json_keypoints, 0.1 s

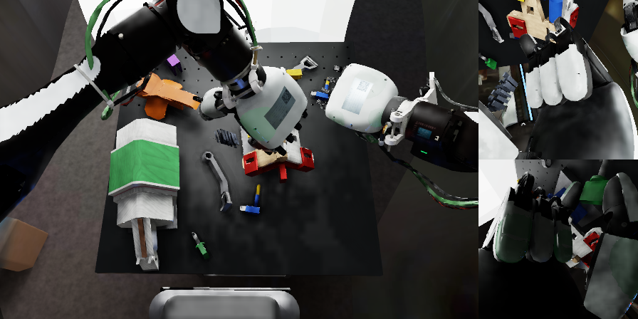R 486 -174 79, 0 20 -98, -60 -79 -16, 24, tips 40 96 68, 43 49 76, 23 76 1, 39 72 -12, 53 71 -25. L 435 28 149, -18 51 -84, -34 -83 -43, 65, tips 31 -118 78, 35 -30 88, 15 -76 10, 30 -76 -4, 44 -76 -15. Camera 144 0 700, 39 3 -92, 2 -100 -3
{"right": {"points": [485.6, -197.9, 196.8, 499.3, -156.7, 82.8, 473.0, -191.4, 75.7], "thumb": [40.3, 95.5, 67.8], "index": [43.4, 48.8, 76.2], "middle": [23.1, 75.8, 0.5], "ring": [38.8, 72.3, -11.8], "little": [53.2, 71.1, -24.9]}, "left": {"points": [457.4, -33.4, 249.8, 420.9, -7.3, 130.7, 450.1, 63.4, 167.5], "thumb": [30.5, -118.1, 78.2], "index": [34.8, -30.1, 87.5], "middle": [14.8, -76.4, 9.9], "ring": [30.5, -76.3, -3.8], "little": [43.9, -76.4, -14.8]}}

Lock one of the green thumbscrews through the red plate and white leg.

{"right": {"points": [496.5, -201.5, 198.2, 498.1, -158.5, 85.3, 477.4, -176.0, 81.7], "thumb": [40.3, 95.6, 67.8], "index": [43.4, 48.1, 76.4]}, "left": {"points": [457.4, -33.3, 249.9, 420.0, -9.5, 129.6, 450.9, 65.6, 168.5], "thumb": [30.7, -117.3, 78.2], "index": [34.8, -30.2, 87.5]}}
